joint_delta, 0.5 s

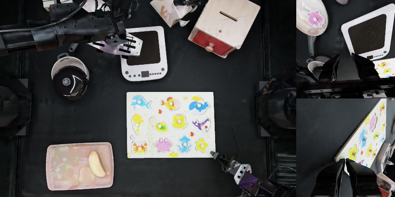R joints 66 12 50 -62 56 60, -153 -228 24, 39 63 -67, 36 57 74, 0. L joints 23 19 8 5 65 -55, 174 91 75, 6 6 -100, -22 -97 -7, 33. Camera -12 3 677, 7 -2 -100, 1 -100 2

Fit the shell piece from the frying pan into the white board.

R499507504510492498500 L659503506537478170501
